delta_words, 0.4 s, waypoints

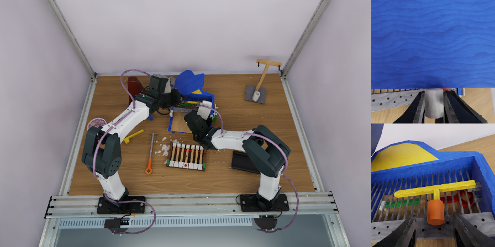R 60 841 550, 3 38 93, 97 21 -12, 33. L -25 779 577, 60 62 51, 76 -64 -10, 17. Camera 968, -1 87 50, 100 1 0

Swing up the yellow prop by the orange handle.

R left 1 down 1 away 8 tipaway 1 cw 1 open 1 L tipaway 0 close 5
